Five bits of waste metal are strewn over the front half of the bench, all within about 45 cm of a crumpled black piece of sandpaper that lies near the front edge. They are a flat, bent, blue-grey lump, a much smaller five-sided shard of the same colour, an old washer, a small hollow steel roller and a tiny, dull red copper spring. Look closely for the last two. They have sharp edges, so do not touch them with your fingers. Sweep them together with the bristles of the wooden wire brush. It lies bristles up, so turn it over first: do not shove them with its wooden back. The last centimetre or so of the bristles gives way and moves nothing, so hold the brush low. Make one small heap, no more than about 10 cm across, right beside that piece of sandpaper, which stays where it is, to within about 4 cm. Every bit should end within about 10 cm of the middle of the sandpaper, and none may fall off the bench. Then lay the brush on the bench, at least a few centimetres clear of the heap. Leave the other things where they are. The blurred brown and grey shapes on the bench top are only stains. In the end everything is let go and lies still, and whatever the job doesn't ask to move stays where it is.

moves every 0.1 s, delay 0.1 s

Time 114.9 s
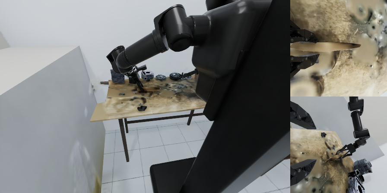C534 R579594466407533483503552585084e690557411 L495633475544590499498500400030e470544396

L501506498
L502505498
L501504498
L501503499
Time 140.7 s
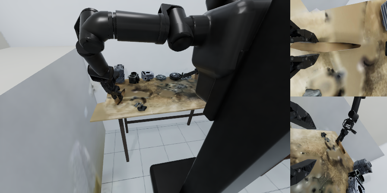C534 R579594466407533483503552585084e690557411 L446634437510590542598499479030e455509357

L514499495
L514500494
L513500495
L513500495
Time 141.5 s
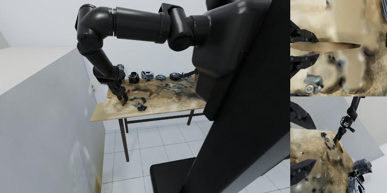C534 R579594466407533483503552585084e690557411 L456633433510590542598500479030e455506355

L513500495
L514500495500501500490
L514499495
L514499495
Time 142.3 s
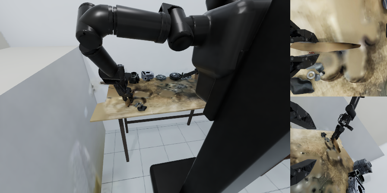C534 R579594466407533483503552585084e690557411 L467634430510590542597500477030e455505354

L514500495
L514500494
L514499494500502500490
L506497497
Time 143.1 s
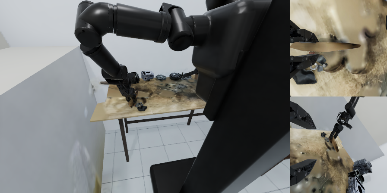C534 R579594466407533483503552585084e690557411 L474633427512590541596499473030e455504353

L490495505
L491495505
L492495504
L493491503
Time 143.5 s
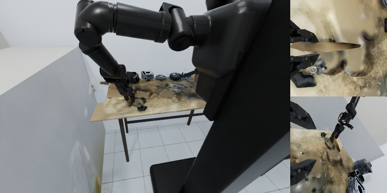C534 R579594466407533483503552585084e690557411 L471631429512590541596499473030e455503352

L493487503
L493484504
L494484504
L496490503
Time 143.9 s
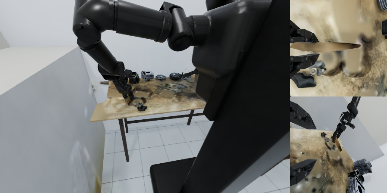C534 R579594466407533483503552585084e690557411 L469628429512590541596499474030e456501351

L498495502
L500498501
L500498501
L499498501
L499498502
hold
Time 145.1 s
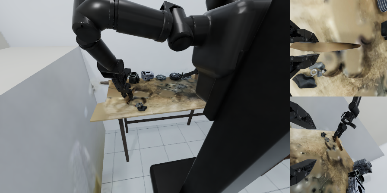C534 R579594466407533483503552585084e690557411 L466626430511591539596500473030e456500351

L488503510495502502500
L489504509494502502500
L489503510495503502500
L489503510495503502500
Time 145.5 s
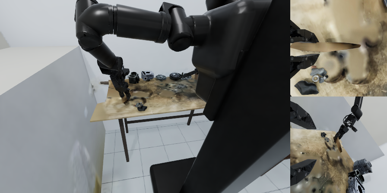C534 R579594466407533483503552585084e690557411 L462627431510595531596499471030e455503354

L488504509495502502500
L488504509495502501500
L494507506
L499510505
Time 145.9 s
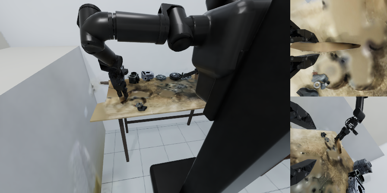C534 R579594466407533483503552585084e690557411 L457629433509597523595499468030e454508359

L501510501
L500509498
L500508499
L501506499
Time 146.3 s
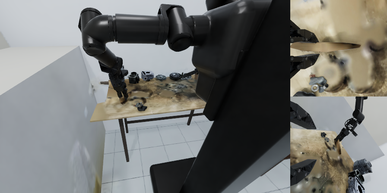C534 R579594466407533483503552585084e690557411 L456632435509597523595499467030e454510361

L501505498
L501504498
L501504498
L501503498500500500535
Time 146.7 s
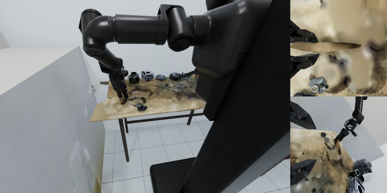C534 R579594466407533483503552585084e690557411 L456633435509597523595499467030e454511361

L501502498500500500535
L501502498500500500527
L500502498499500500511
L500502498
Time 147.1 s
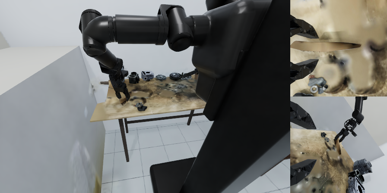C534 R579594466407533483503552585084e690557411 L456633435509597523595499467063e454511361

hold
hold
hold
L500494500500501500510
L500488500500500500510
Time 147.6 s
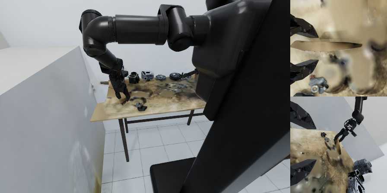C534 R579594466407533483503552585084e690557411 L456633435509597522594499467065e454511361

L499483501501500501518
L498483502501500501513
L498483501500500500509
L499485501
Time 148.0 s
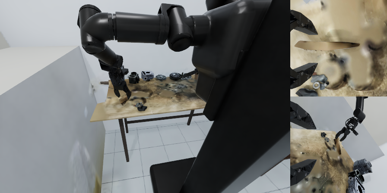C534 R579594466407533483503552585084e690557411 L457628434509597522594499467082e454508359

L499491502
L499496501
hold
hold
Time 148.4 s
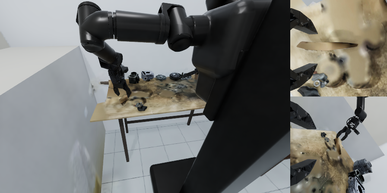C534 R579594466407533483503552585084e690557411 L456625435509597523594499467084e455505357

hold
L497471501e502486490
L496421496e507463472
L493407495e511457465
L492445499503499503500e508475478
L497485500
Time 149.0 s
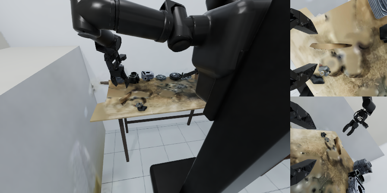C534 R579594466407533483503552585084e690557411 L456602433510597522594498467084e457496350

hold
hold
hold
hold
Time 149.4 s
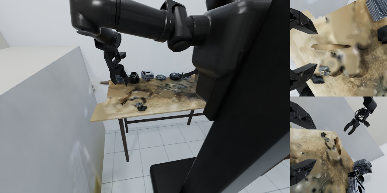C534 R579594466407533483503552585084e690557411 L456599433508597523595499467084e457494349

hold
hold
hold
hold
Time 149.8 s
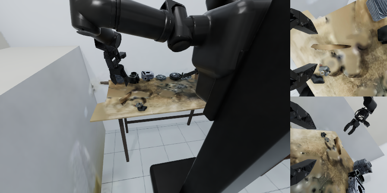C534 R579594466407533483503552585084e690557411 L455599432508597523595500467084e457494349

hold
hold
hold
hold
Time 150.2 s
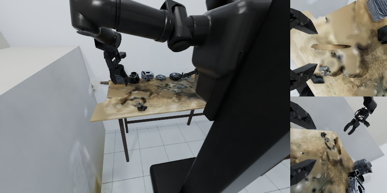C534 R579594466407533483503552585084e690557411 L455599433508597523595500467084e457494349

hold
hold
hold
hold
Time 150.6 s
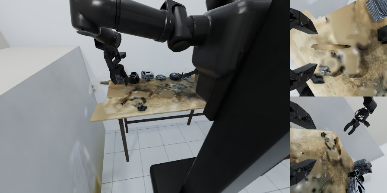C534 R579594466407533483503552585084e690557411 L455599433508597523595500467084e457494349

done
